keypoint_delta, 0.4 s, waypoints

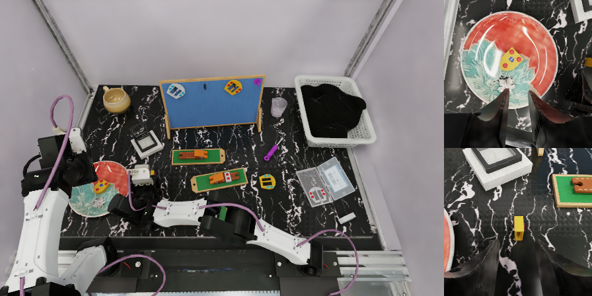R -238 851 400, -7 27 96, 100 -3 8, 41. L -391 718 356, -19 77 61, 96 1 28, 21. Camera 889, 2 84 54, 100 -2 0

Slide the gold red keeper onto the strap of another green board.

R500515517505498501496501499 L500500500504500501495500499
